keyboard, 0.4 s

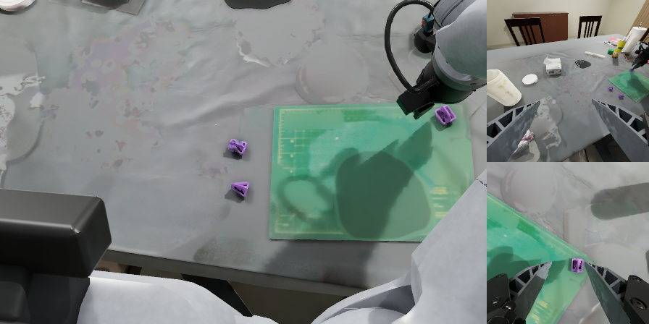R 144 803 389, -7 99 14, 88 0 48, 51. L -540 561 308, 41 59 69, 87 -1 -50, 83. Camera 858, -16 92 36, 99 17 0

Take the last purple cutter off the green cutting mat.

R> d10 f1 s4 e2
